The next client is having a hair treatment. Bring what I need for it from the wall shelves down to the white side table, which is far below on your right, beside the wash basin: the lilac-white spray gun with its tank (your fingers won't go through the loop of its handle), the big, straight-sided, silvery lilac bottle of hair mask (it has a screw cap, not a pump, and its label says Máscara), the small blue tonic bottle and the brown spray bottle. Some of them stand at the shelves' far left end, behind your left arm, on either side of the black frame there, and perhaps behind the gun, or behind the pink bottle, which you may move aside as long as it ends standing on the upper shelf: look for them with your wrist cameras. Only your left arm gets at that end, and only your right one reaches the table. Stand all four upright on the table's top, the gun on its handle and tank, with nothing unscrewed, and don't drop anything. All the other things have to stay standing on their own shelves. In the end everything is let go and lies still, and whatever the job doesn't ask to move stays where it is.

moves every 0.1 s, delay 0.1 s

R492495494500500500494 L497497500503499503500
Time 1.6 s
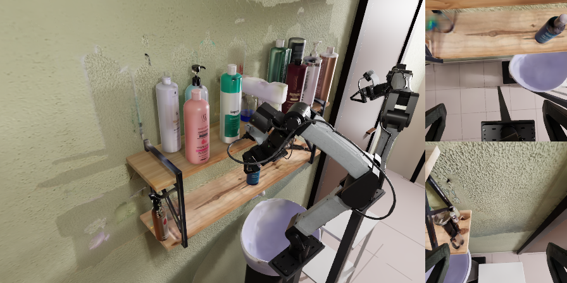C532 R676642580449553567580500560098 L535644441472589536578499562098

R485490488499500499494 L493494501506498506500
R473481477 L489488501511497510500
R462470468501499498500 L488483500515496513500
R453462459502499498500 L487479501519497516500
R449461455501500498500 L486477503521497518500
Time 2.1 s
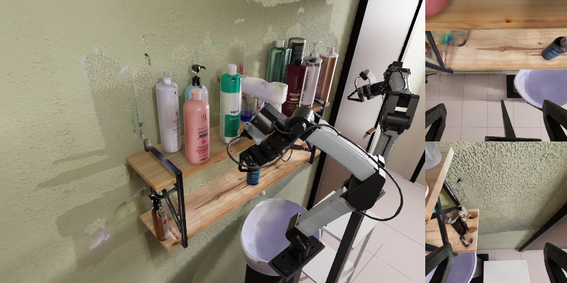C532 R668638573448555565579500562093 L529640441458580543573502568098

R448465453 L486475504521498519500
R450467454499502499500 L486474504521499518500
R452468454499502500500 L485473502522499518500
R454466455500502500500 L485472502523500518500
R455463454502503501500 L484472502523501517500
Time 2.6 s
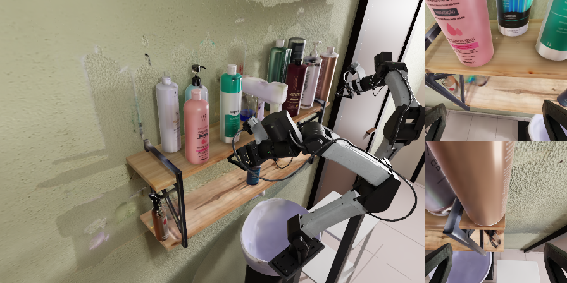C532 R644626555445557561574499567093 L519629439431547556566507575098

R456462454502503502500 L483472502523502516500
R460464455502504503500 L483475502521503513500
R464466459502505504500 L484480503519503509500
R468470462502506505500 L484486506515503505500
R471470465503507506500 L481490507512503503500
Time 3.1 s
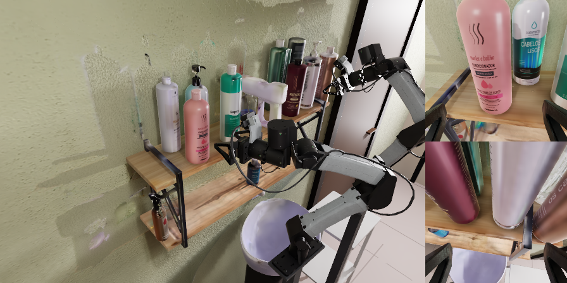C532 R619614534438556555565497576093 L508616439422509562563506577098

R472472468503508507500 L481497509509502500500
R471473471503508507500 L482501511506502498500
R468474470504509508500 L490502508504501498500
R465475469505510509500 L495500503
R463477468505511510500
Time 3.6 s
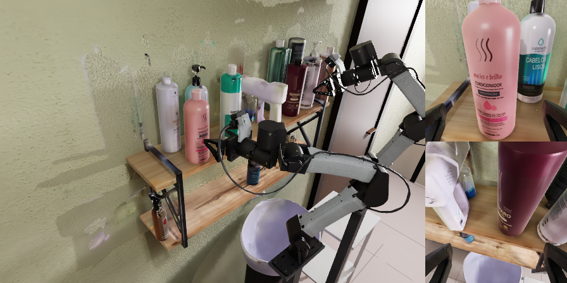C532 R601605515430551551558498582093 L502614442424502565565501576098

R461478470506512511500 L500498501
R464477475506512513500 L501498501
R466479480506511513500 L501498501
R471484489505510512500
R474487494504509510500
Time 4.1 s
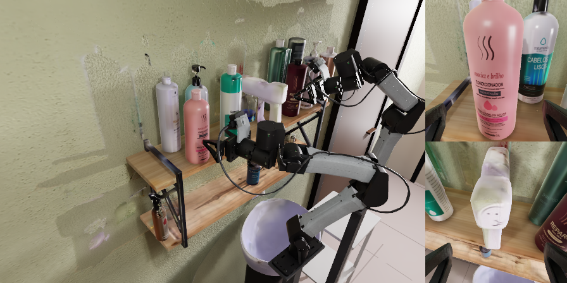C532 R577603497427541555559496581093 L501615442424502565565499576098

R481490501503507507500
R485493505502506506500
R494490505501504506500
R501490506501503504500
R504493505501503502500
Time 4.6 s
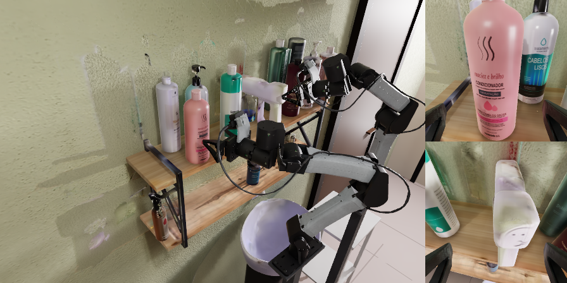C532 R568602495427536559562498578093 L501615442424502564564499577098

R504493504501503502500
R504493504501503503500
R503493504501503502500
R503493504501502502500
R503494502
R502496501
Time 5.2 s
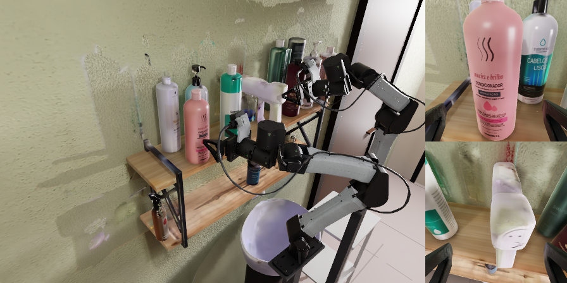C532 R569602496428535560564497577093 L501614442424502564564499576098

R502496501
R501496501
R501496500
R501497500
hold
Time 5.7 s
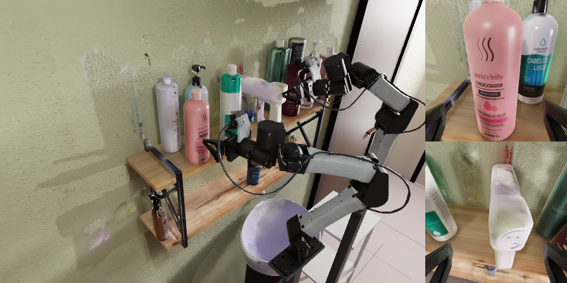C532 R569601496428534561564498577093 L501614442424502564564499576098

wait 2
R497502508 L494499505
R494504516 L489497510
R488511524 L481498514
R484517524500496496500 L474497515
R478520521500494495500 L472493515
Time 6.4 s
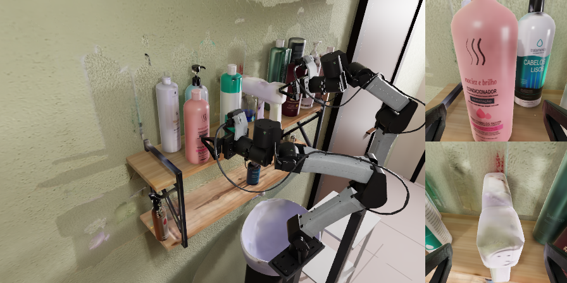C532 R566600503429530564567501574093 L498615447425502566566499575098

R474522517500494495500 L473489515500497501500
R470524514499494495500 L476486514500497503500
R465530513499494493500 L477486513500497503500
R467532510499495492500 L481488510500497502500
R472529507499495493500 L484488507500497502500
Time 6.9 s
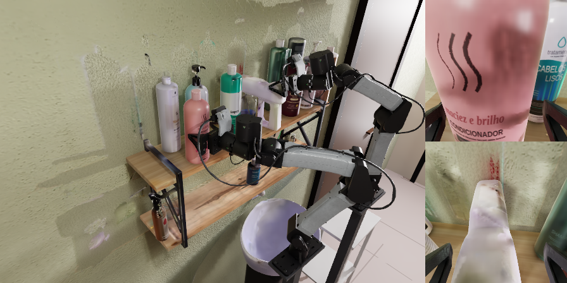C532 R559602513428529563566501575093 L488617455425504566566498575098

R482521502499495495500 L490486503501498503500
R489517500499496496500 L494486500501498503500
R491516498499496495500 L497487499501499503500
R492517498499497495500 L497487499501499503500
R493516499499497495500 L497488500
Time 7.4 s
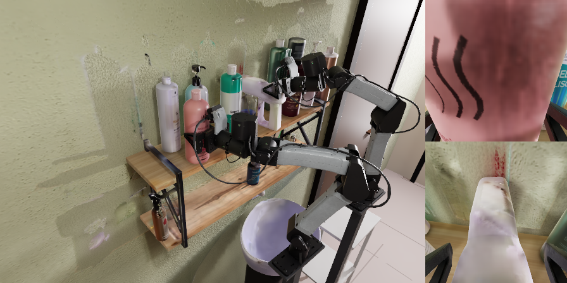C532 R555604515427530562565500576093 L486617456424504565565498576098

R493516499499498495500 L497489500
R493515499499498496500 L498491500
R495513499499499496500 L499494500
R497508499 L500497500
R500502500
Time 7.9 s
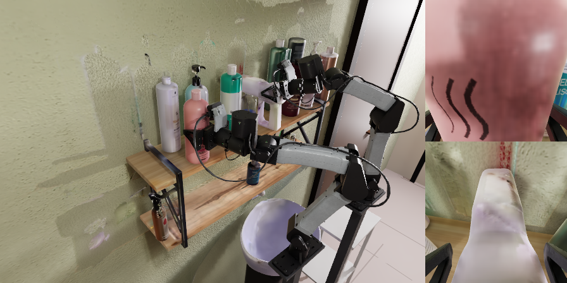C532 R553608514427533560563499577093 L485614456424502564564499576098

hold
R501497500
R501497500
R501497500
R501497500
R501497500
R501497500
R501497500
R500497500
R500497500
R500498500
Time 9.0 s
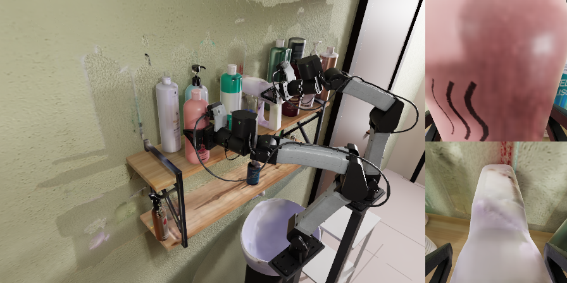C532 R553609514428534560563498577093 L485614456424502564564499576098

hold
hold
hold
R500500500500500500460
R500500500500500500460
R500500500500500501460
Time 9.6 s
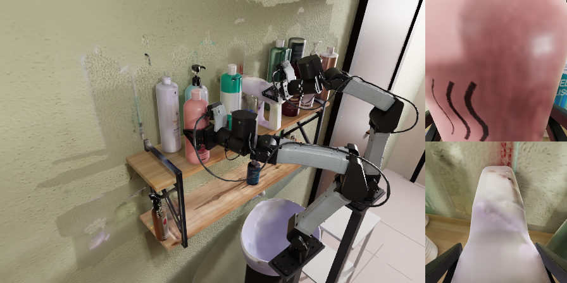C532 R553608514428534560563498577069 L485614456424502564564499576098

R500500500500500501460
R500500500500500500460
R500500500500500500460
R504491500500500503490
R508483499501501505490
R513473498501501507490
R518463498501502510490
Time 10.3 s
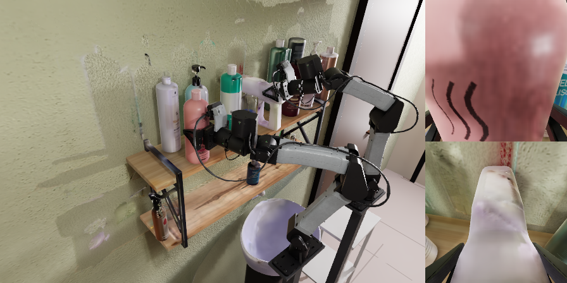C532 R553608515428534560563498577067 L485614456424502564564499576098

R520458499502503511490
R520455498502502513490
R519462501502503511460
R519462503502503511460
R519462503502503511460
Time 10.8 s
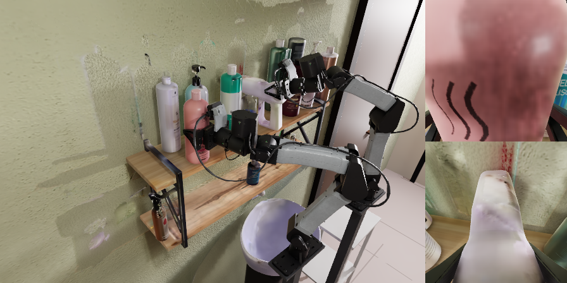C532 R554606513427533560563499578056 L485614456424502564564499576098

R519462503502503511490
R519462503502503511490
R519462503502503511490
R518465503502503510490
R516471502501502508490
R513478501501502506490
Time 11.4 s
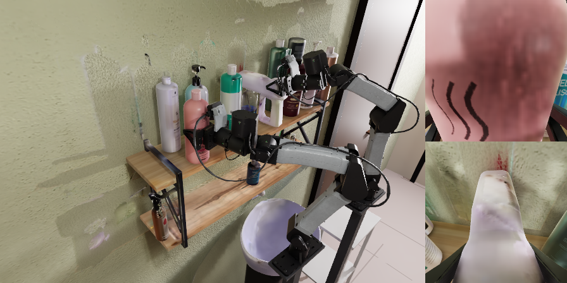C532 R556601514427529561564501577056 L485614456424502564564499576098

R508487500500501504490
R503497500
R497504500
R495506499
R495506498
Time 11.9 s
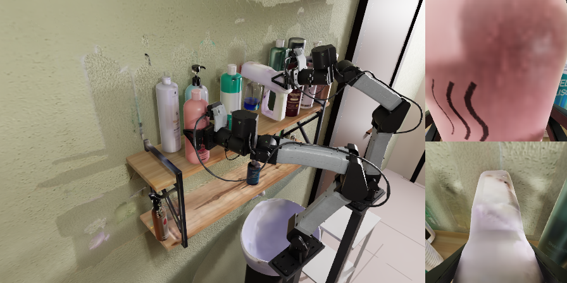C532 R560595514427525563566503575056 L485614456424502564564499576098

R503507496498496497490 L500500500500500500460
R511508494497493495490 L500500500500500500460
R529504488496488493490 L499500499500500500460
R546497485495485494490 L499500499500500500460
R562492482495482494490 L499500500500500500460
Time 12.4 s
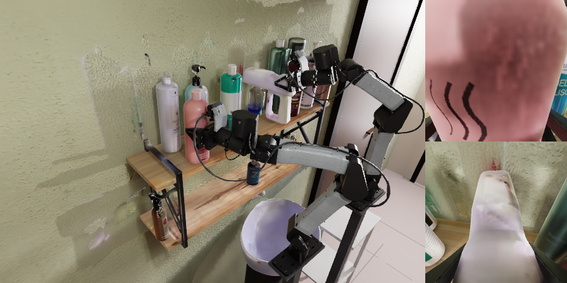C532 R564598512425533557561501579056 L485614456424502565565499576079

R569491479496479494490
R568502476496477492490 L507472498501500506490
R562510473496475491490 L515445496503500513490
R554525473496475488490 L523436497503501513490
R546540474496474484490 L532428497503501514490
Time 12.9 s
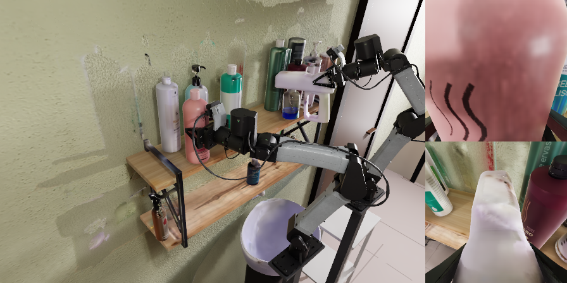C532 R599596508420543541547503588056 L485613456424505564564498576079

R536557478496475482490 L550421499504502516490
R528569481495474480490 L565419499505503517490
R520574486495475481490 L583422498506505517490
R515574490495475484490 L594421496508506519490
R511571498496476490490 L597424496510508519490
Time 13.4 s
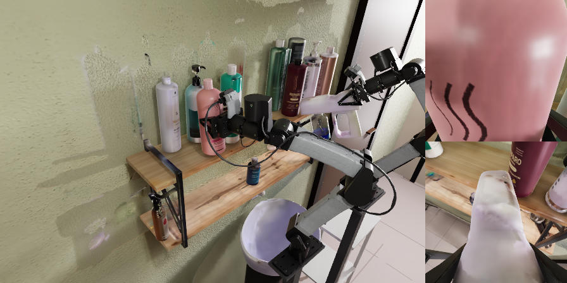C532 R622617506429563531538497592056 L500606460428511568568496573079

R510570504496478493490 L594432496511509517490
R509566511497479497490 L580444502511509514490
R509562515497481501490 L566455506512509510490
R512560518496484504490 L548464516511506507490
R515558518495486507490 L536471522511504504490
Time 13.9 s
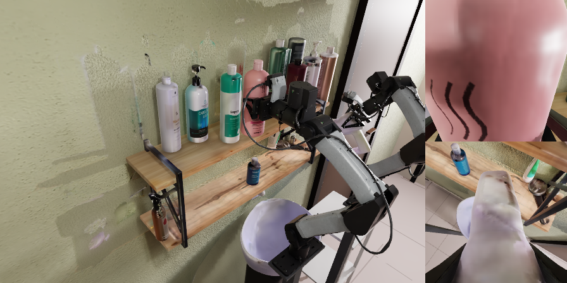C532 R634643512439575527533493594056 L533595469445503583583499555079

R519556517495488510490 L520476532511500504490
R522556516494491512490 L509481540511498503490
R525554515496494515490 L497493541509495502490
R526552516497496517490 L492505542506495501490
R525551517499499519490 L490513532505496501490
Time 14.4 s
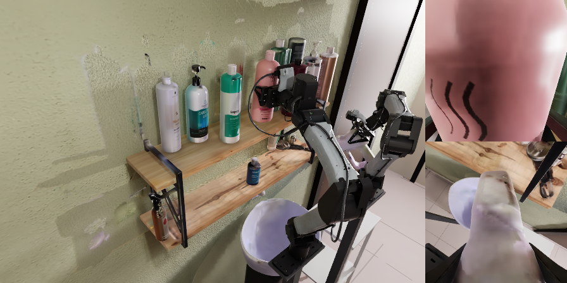C532 R653671523444580521534499594056 L544594493454497589589498546079

R524550518500501520490 L492512523506497502490
R521549520500504522490 L496506507507498502490
R518548523500506524490 L499499496508498502490
R515548525502509526490 L500502493505499502490
R512547526503511528490 L500508495503499501490
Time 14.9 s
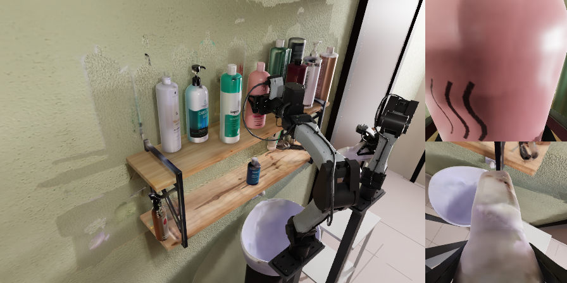C532 R674694535442577526540499592056 L541609505451501587587500549079

R509545526504512530490 L501510496501500501490
R508543528505513530490 L500509497500500501490
R511541533508514529490 L500515499497500500490
R514539537510516528490 L500526501493500499490
R512540536511516529490 L500525501494500500490
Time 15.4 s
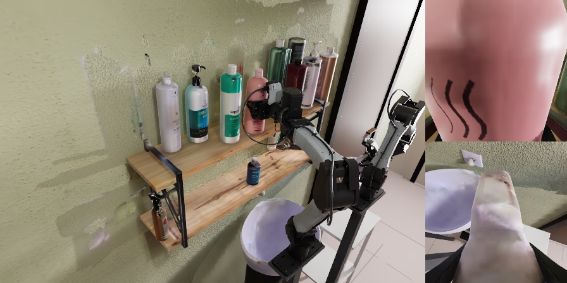C532 R689720547436568537550501586056 L540614506451504587587500549079

R510540533511517530490 L500524501494500500490
R509541532511517531490 L500524501494500500490
R509541531512518532490 L500524502494500500490
R510544530513517531490 L501524502494500500490
R510545528513517530490 L501523502493501500490
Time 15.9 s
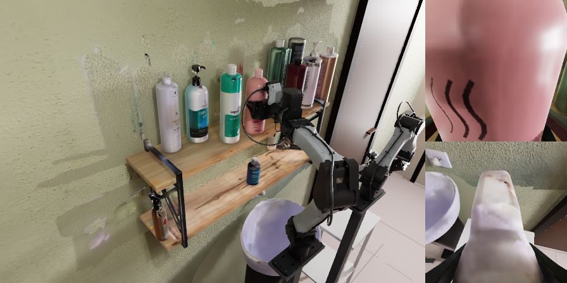C532 R704745562436556553562496579056 L540614506450504587587500550079

R509547525513516530490 L501523503493501500490
R508548523513515530490 L501522503493501500490
R504545517513513529490 L500520503493500500490
R500543512513511528490 L500519504493500501490
R493535506511509526490 L500519505493500501490
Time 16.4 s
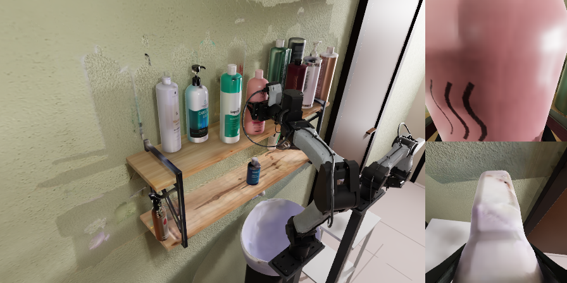C532 R717773574440545566572493569056 L540614505450502587587499550079

R489529502510507524490 L500519505493501501490
R484519497508505522490 L500519505493501501490
R483512495507504520490 L500519505493501501490
R480501493507503520490 L500519505493500501490
R479495492507503519490 L500519505493500501490
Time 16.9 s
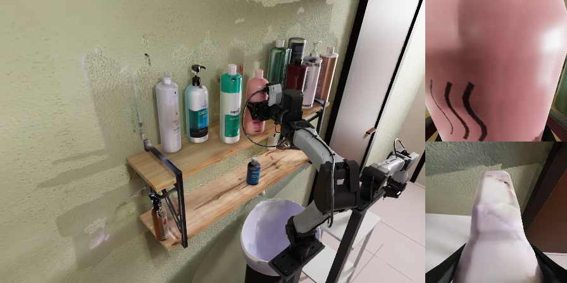C532 R721788577442541571575493566056 L540614505450502587587499550079

R477495491507502518490 L500519505493500501490
R476495490506501518490 L500519505493501501490
R475495490507501518490 L500519505493501501490
R476495491507501517490 L500519505493501501490
R477494491507501516490 L500519505493500501490
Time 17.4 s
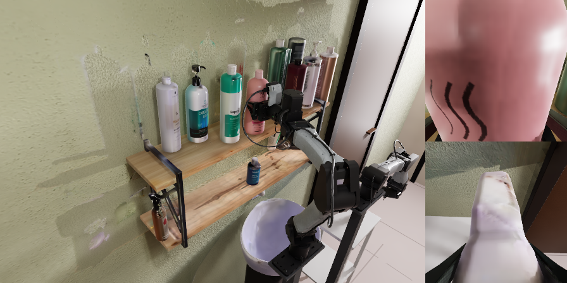C532 R722788577442540571576494565056 L540614505450502587587499550079

R478493493506501516490 L500519505493500501490
R481491496505501514490 L500519505493500501490
R487489500506501510490 L500519505493501500490
R493488504505501507490 L500519505493501501490
R499487507505501505490 L500519505493501501490
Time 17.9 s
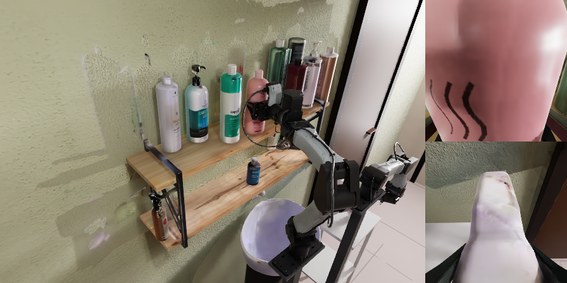C532 R716790573439533572577502564056 L540614505450502587587499550079

R503486508505501503490 L500519505493500501490
R505489506505501501490 L500519505493500501490
R506492505504501500490 L500519505493500500490
R505494504 L500519505493501500490
R505496503 L500519505493501501490
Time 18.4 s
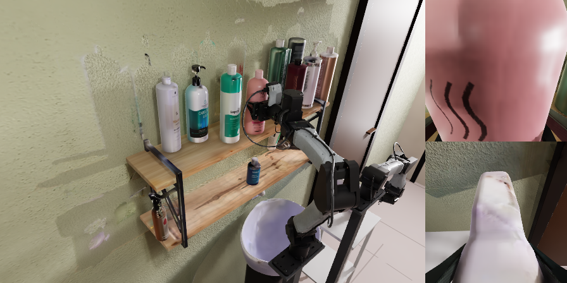C532 R715788574438527574577503563056 L540614505450502587587499550079

R504497502 L500519505493501501490
R504497502 L500519505493500501490
R504497502 L500519505493500501490
R506499502500500497490 L500499500500500500520
R508501503500500496490 L501478495507501500520
R508504503500500496490 L502479496507501500517
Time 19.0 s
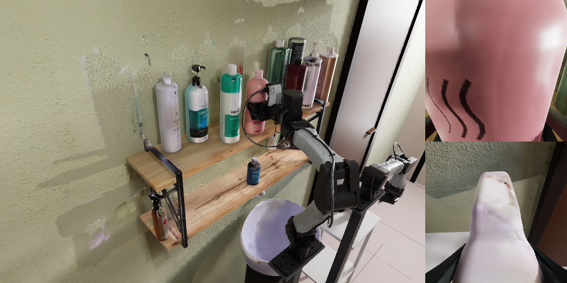C532 R715788574439526574578503563056 L540616505450504587587500550089

R508507503500500496490 L501474495508500500500
R505511501 L506474486508500500500
R500516497 L511473477508500500500
R494526491494499499490 L517477468507500500500
R489535486491499499490 L518483462505499500500
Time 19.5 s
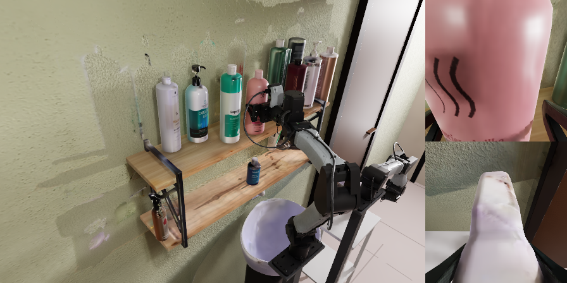C532 R719786577440527575577497563056 L543616503451505587587500549098

R488539483489499498490 L514490467503498500500
R488539482489498497490 L509493473502498500500
R489536482489498497490 L503491482503497500500
R487540478487498495490 L500488489504498500500
R486540478487498495490 L499485492505498499500
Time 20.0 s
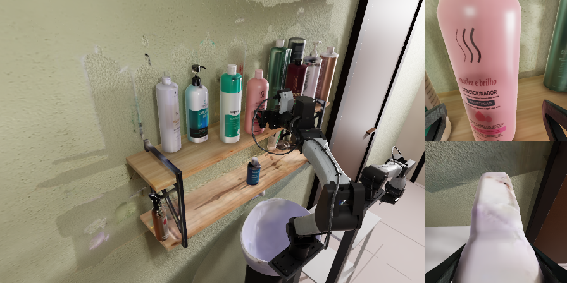C532 R718791576439529574577501564056 L548617493452507587588502548098

R485539478487498495490 L499485493505499499500
R485539477487498495490 L499484493506499499500
R486539477486498495490 L500483493506499499500
R486539477486498495490 L500484494506499499500
R486539478486498495490 L500486496505499499500
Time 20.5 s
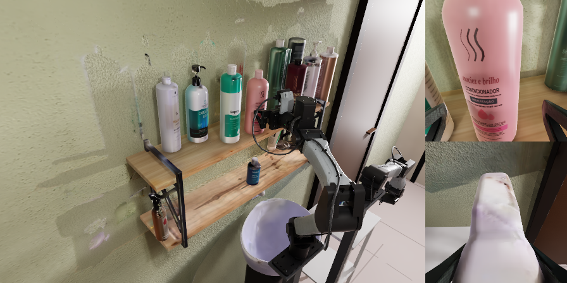C532 R718791576439529574577500563056 L548617492451507587587502549098

R485539478486498496490 L500488498504499499500
R486538478486498496490 L500490498503500500500
R486538478486498495490 L500490499
R487537480486498495490 L500493499
R487537479485498496490 L500496499
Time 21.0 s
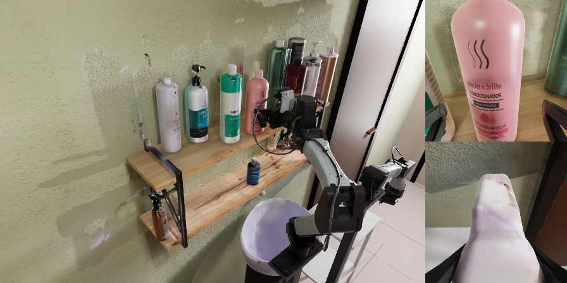C532 R718791576439527575577499563056 L548615492450505587587500550098

R487537479484498495490
R488537480485497495490
R487537479484498495490
R488537480485498495490
R487537479484498495490
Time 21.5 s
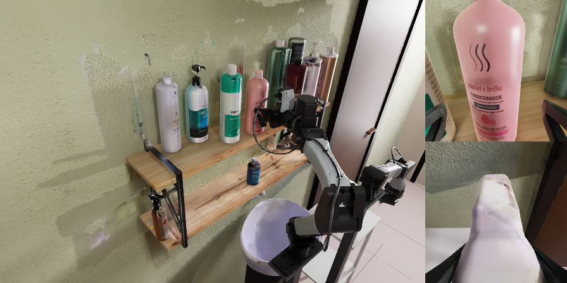C532 R718791576439526575578499563056 L548614491450504587587500550098

R488538479483498495490
R488538479483498495490
R495526488488498494538
R502514496494498494538
R502513496494499494530
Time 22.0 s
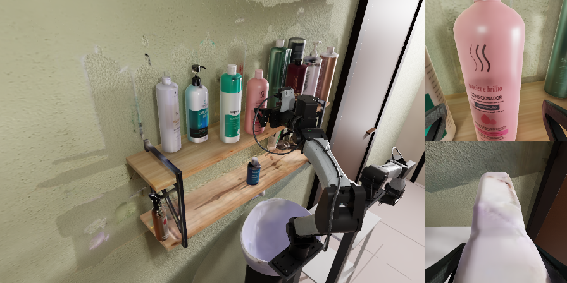C532 R717792575439528575577499563078 L548614491450504587587500550098

R505508499496499494500
R508501496496499494500
R510495492495498495500
R514484489497498495500
R523473489500498493500
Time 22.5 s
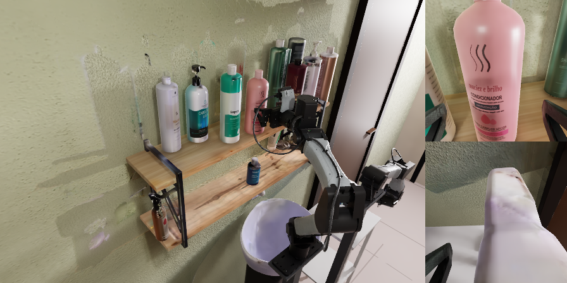C532 R715793573437527573577505564093 L548614491450504587587500550098

R529466491503499492500
R531462495505499490500
R529464498506499490500
R524467499505499491500
R519478500503498491500
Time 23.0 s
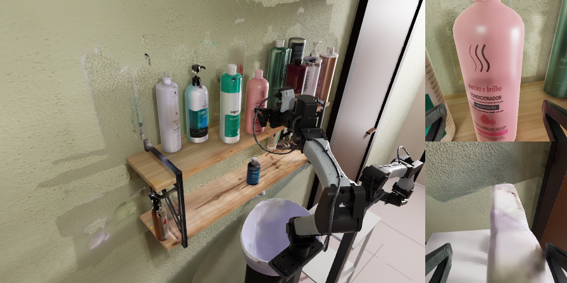C532 R720783568438523575578506562094 L548614491451504587587500550098

R515485501501497491500
R513489503500497491500
R514490503500497491500
R514490503499497492500
R514491503499497492500
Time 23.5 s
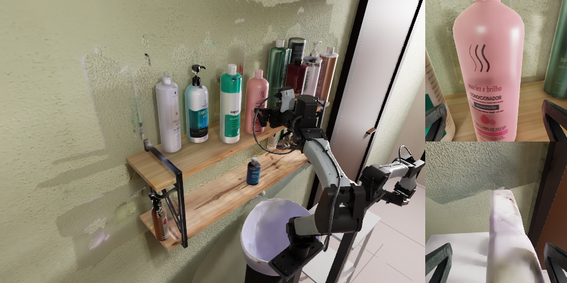C532 R720780567439522576578503562094 L548614491451504587587500550098

R514492504499498492500
R511495503499498493500
R506499500498499496500
R499505497
R496506496
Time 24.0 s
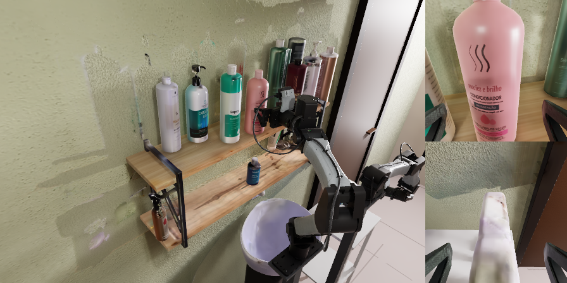C532 R725777569439526575577497563094 L548614491451504587587500550098

R496505497
R496503498
R497502499
R497502499
hold
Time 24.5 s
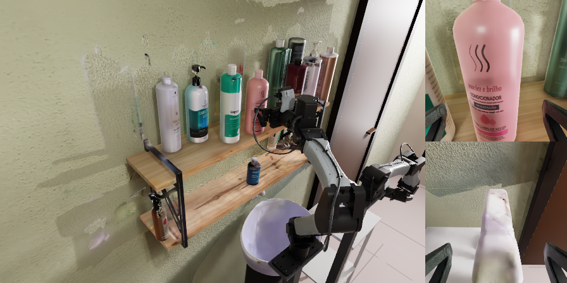C532 R724778568439527575577497564094 L548614491451504587587500550098

hold
hold
R494497499499499501500 L496500491500501500500
R489493497498498500500 L492500481501502500500
R482484496496496499500 L483501469
